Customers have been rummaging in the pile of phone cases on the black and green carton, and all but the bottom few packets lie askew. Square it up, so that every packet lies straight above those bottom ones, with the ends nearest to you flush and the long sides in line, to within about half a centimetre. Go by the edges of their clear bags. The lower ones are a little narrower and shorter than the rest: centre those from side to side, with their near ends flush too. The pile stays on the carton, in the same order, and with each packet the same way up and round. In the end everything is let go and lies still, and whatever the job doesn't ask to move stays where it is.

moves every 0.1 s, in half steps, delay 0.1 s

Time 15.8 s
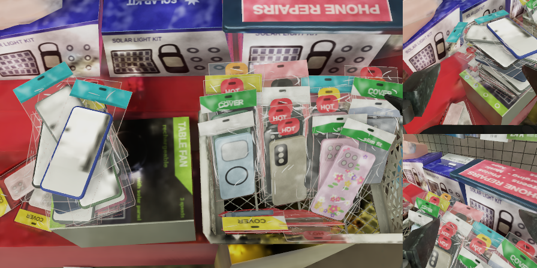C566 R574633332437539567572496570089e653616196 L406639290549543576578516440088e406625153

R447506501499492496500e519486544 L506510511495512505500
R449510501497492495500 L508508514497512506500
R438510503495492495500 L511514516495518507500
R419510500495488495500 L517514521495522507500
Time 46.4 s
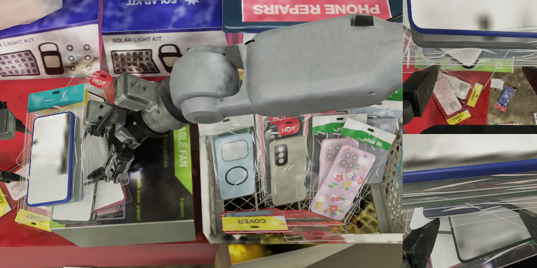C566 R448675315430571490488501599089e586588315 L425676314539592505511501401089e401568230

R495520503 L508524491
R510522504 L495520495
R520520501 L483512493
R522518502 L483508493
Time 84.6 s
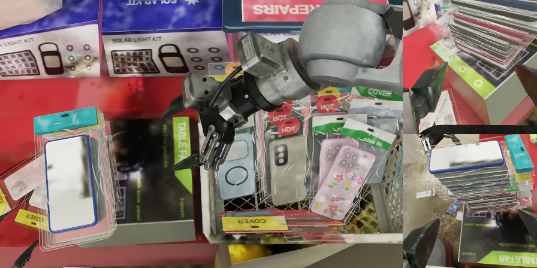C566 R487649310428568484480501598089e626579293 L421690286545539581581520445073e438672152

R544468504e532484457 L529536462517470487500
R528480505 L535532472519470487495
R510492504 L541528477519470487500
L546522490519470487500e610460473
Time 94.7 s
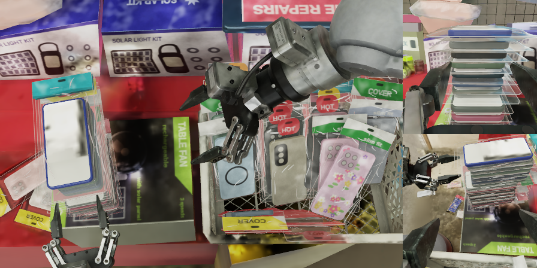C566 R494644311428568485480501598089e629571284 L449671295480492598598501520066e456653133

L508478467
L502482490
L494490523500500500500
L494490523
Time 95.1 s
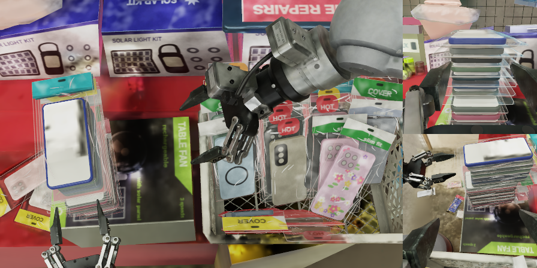C566 R494644311428568485480501598089e629571284 L449668293480491598598501520066e456649132

L498492510
L503490484
L508480467502500500500
L505486483e513472486
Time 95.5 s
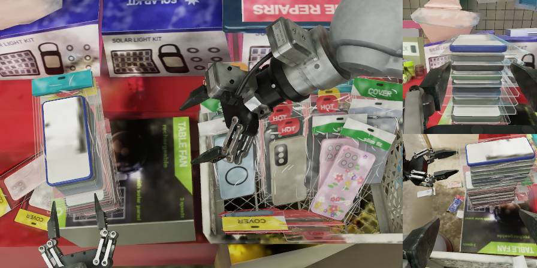C566 R494644311428568485480501598089e629571284 L449667294480490598598500520066e456651133

L497496504
L496496511
L496494511
L498496512
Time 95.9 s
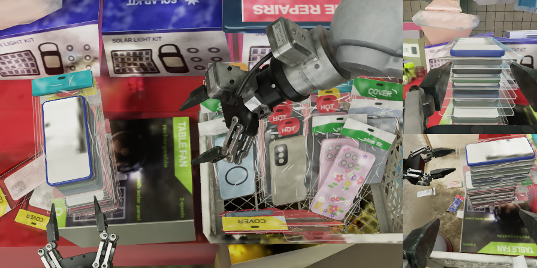C566 R494644311428568485480501598089e629571284 L449665293480490598598501520066e457649131

L498494512
L498496510
L501496506
hold
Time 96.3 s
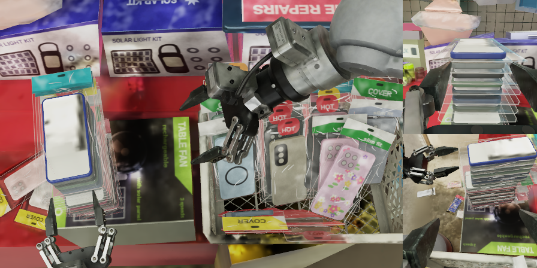C566 R494644311428568485480501598089e629571284 L449664295480490597598500520066e456652133

hold
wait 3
L505498485
L507498469
L508498453500500500522
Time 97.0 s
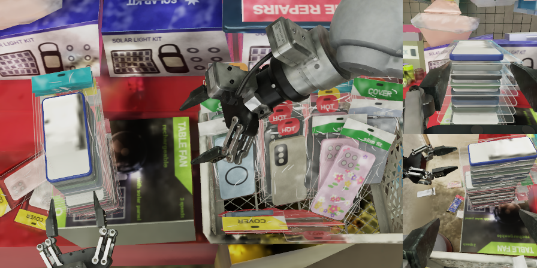C566 R494644311428568485480501598089e629571284 L450663294481489597598500519066e457649132

L507498448500500500522
L504500452500498500516
L501502472498498500505
L500500478
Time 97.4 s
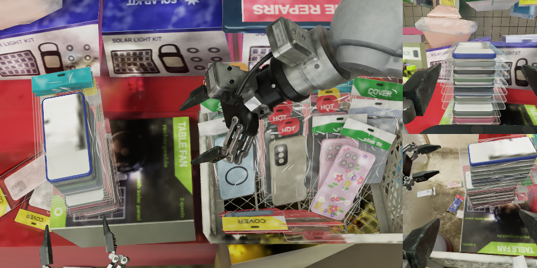C566 R494644311428568485480501598089e629571284 L451662285481488597598500519087e459636127

L502492478
L502492478
L499494482500498500500
L499496484
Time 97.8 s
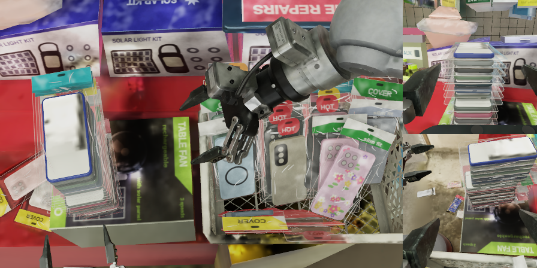C566 R494644311428568485480501598089e629571284 L452661281481487597598500519087e460629126

L500496486e490476498
L500496488e486478500
L502496488
L502496488
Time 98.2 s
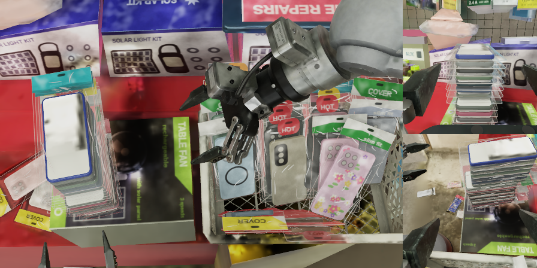C566 R494644311428568485480501598089e629571284 L452660279480487597598500520087e459625126

L501496492
L498498498
L498496500
L498496500
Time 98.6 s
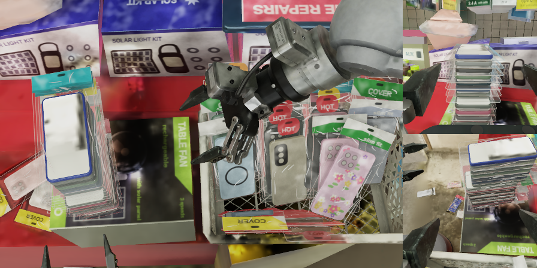C566 R494644311428568485480501598089e629571284 L453660277481487597598500520087e460623126

L498498500
hold
hold
hold
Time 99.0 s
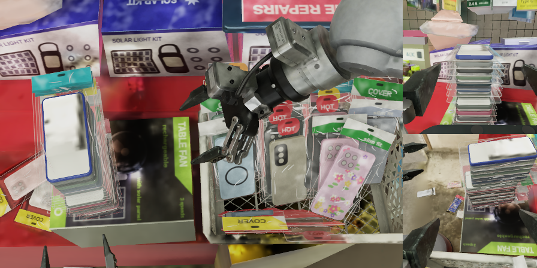C566 R494644311428568485480501598089e629571284 L453660277480487597598500520087e460623126

hold
hold
hold
hold
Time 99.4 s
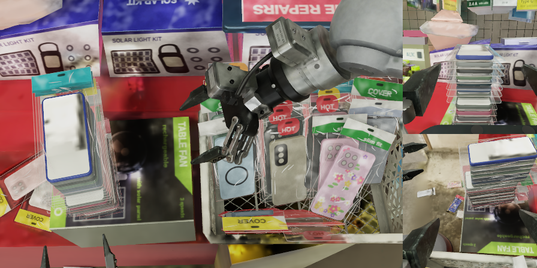C566 R494644311428568485480501598089e629571284 L453660277480486597598500520087e460623126

hold
hold
hold
hold
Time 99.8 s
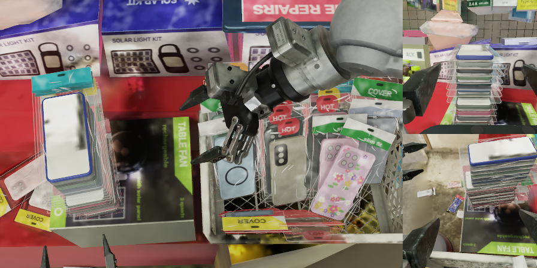C566 R494644311428568485480501598089e629571284 L453660277480486597598500520087e460623126

done
